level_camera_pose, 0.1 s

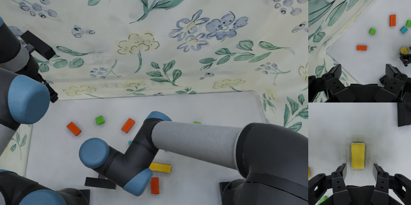R -164 882 119, 0 100 0, -99 0 11, 51. L -334 612 304, 1 100 -3, 79 -3 -62, 85. Camera 931, -2 92 40, 100 2 0
R459721280500600500401500511051 L417653326501600497579497438085

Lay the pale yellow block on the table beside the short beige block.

R460721275500600500401500512051
